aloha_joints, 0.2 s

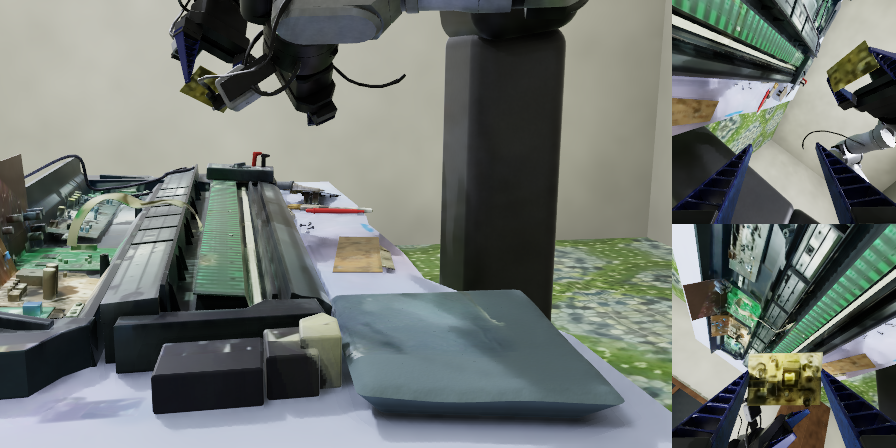R joints -27 -34 14 -105 -63 83 -3, 374 -97 224, 19 51 -84, -78 -44 -44, 81. L joints -6 32 -10 -100 92 77 58, 256 57 217, 1 -88 -47, 43 -42 80, 76. Camera 354 1136 259, -14 -97 -20, -99 14 0
[-0.098, 0.562, -0.178, -1.752, 1.611, 1.343, 1.008, 0.74, -0.469, -0.591, 0.242, -1.831, -1.097, 1.450, -0.059, 0.79]

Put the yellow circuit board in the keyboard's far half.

[-0.070, 0.596, -0.271, -1.891, 1.416, 1.287, 0.704, 0.74, -0.531, -0.627, 0.313, -1.739, -1.004, 1.390, -0.267, 0.39]
